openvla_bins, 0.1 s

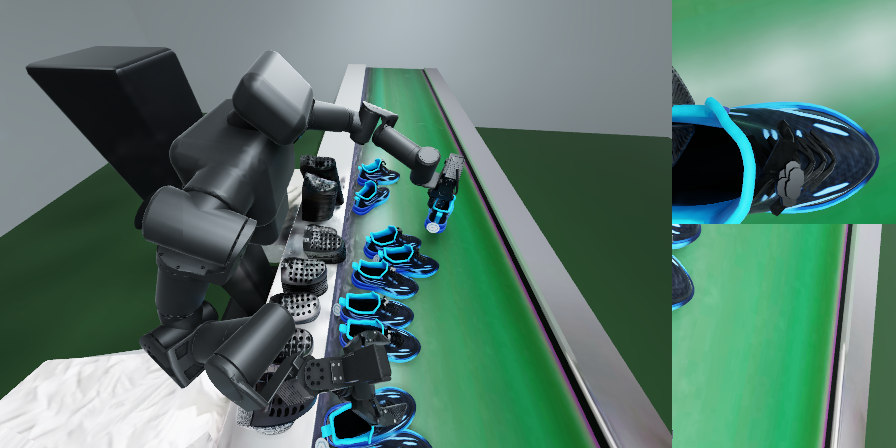R 140 328 474, 80 29 53, 13 77 -63, 108. L 415 -76 916, 17 38 91, 89 34 -30, 12. Camera 782, 0 -66 -75

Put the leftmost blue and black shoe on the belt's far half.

128 128 128 128 128 128 255 132 137 128 128 126 127 0
